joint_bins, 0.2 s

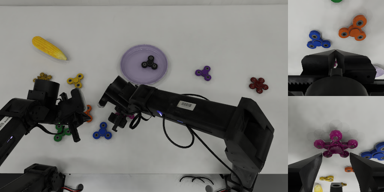R joints 58 112 81 -34 -1 -6, 244 88 29, 19 38 -91, -90 45 0, 53. L joints -8 64 40 -48 25 55, 204 197 60, 19 -46 -87, 92 40 -1, 0. Camera 4 -6 700, 41 1 -91, 0 -100 -1

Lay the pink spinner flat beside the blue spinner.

128 130 123 135 128 128 108 128 128 128 128 128 128 0
